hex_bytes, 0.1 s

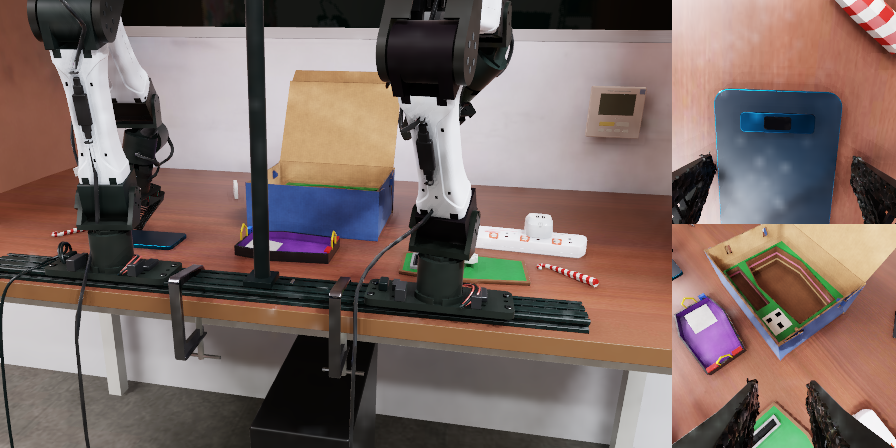R 133 151 974, -47 67 58, 78 0 63, 29. L -390 351 1029, -25 97 6, 17 -1 99, 87. Camera 367, 0 31 95, 100 -1 0

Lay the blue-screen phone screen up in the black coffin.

800800800800800800AD18057F8802800800800000
